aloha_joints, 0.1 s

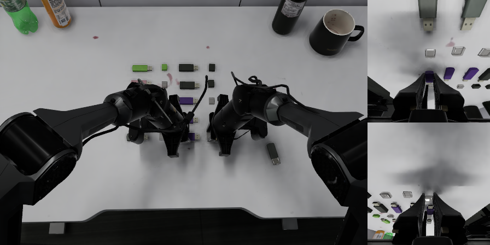R joints 29 117 -62 23 36 101, 300 -90 15, 0 27 -96, -100 1 0, 17. L joints -40 122 -75 -25 36 -110, 296 -18 22, 0 -35 -94, 100 -1 1, 18. Camera 0 -1 852, 37 -2 -93, 0 -100 2
[-0.699, 2.122, -1.310, -0.443, 0.625, -1.919, 0.19, 0.513, 2.035, -1.076, 0.395, 0.624, 1.756, 0.17]

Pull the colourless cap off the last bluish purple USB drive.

[-0.695, 2.138, -1.307, -0.441, 0.615, -1.921, 0.06, 0.499, 2.022, -1.053, 0.382, 0.627, 1.750, 0.08]
